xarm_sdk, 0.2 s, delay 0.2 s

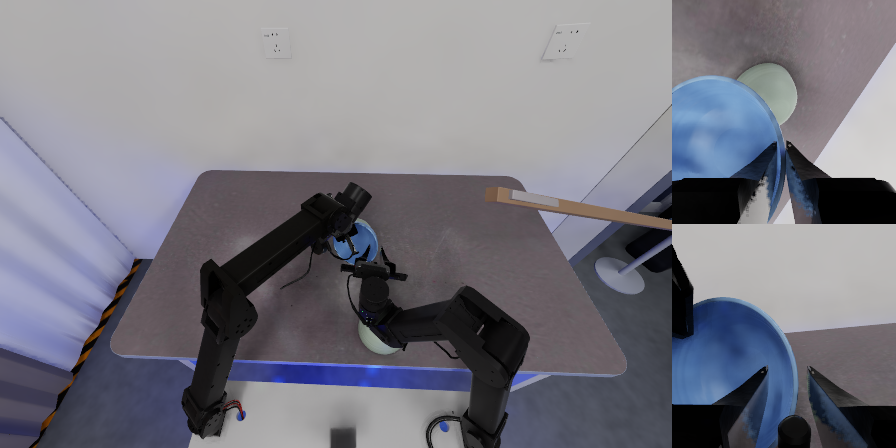R 397 -78 159, 100 -10 -1, -10 -99 -7, 29. L 455 12 190, 61 -5 -79, 73 43 53, 6. Camera -63 8 800, 65 3 -76, 5 -100 0
right.set_servo_cartesian([397.2, -77.7, 158.8, -96.2, -86.2, -89.5])
right.set_gripper_position(279)
left.set_servo_cartesian([455.0, 12.4, 190.3, 146.3, 17.4, 109.4])
left.set_gripper_position(60)

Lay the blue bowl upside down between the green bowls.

right.set_servo_cartesian([374.0, -75.5, 157.7, -98.4, -86.8, -87.3])
right.set_gripper_position(387)
left.set_servo_cartesian([456.5, 14.4, 191.5, 145.8, 17.4, 109.6])
left.set_gripper_position(0)
